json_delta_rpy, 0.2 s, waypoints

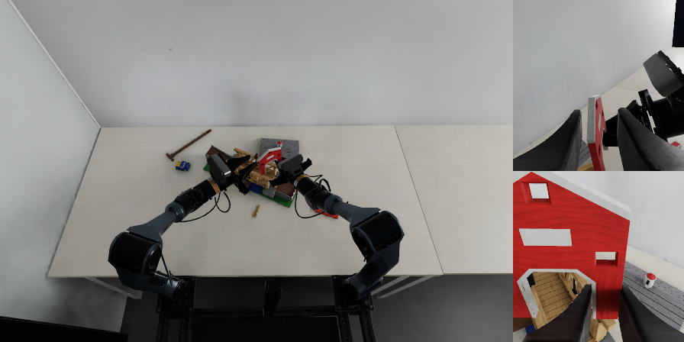R 413 -69 194, 83 45 -33, 50 -86 8, 21. L 347 41 294, 60 -80 2, -79 -60 -9, 27. Camera -170 17 1070, 53 0 -85, -1 -100 -1

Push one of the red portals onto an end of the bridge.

{"right": {"position": {"x": -8.0, "y": 22.3, "z": 35.6}, "rotation": {"roll": -3.8, "pitch": -11.0, "yaw": 6.5}, "grip": 0.00}, "left": {"grip": 0.26}}
